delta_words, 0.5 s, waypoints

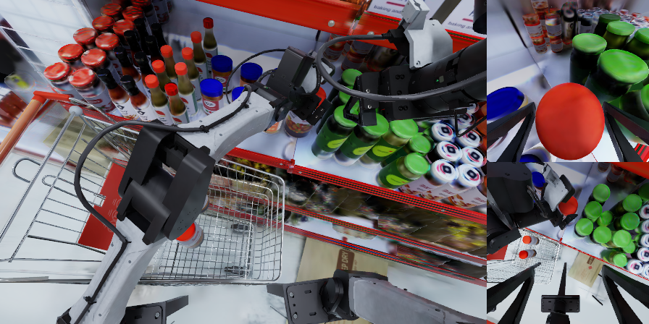R 232 272 246, -7 89 44, 99 1 14, 98. L 207 452 442, 65 51 56, 65 1 -76, 97. Camera 583, 5 88 46, 100 -6 0

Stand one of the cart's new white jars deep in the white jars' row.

R right 0 L right 1 down 4 near 1 tipright 1 open 1
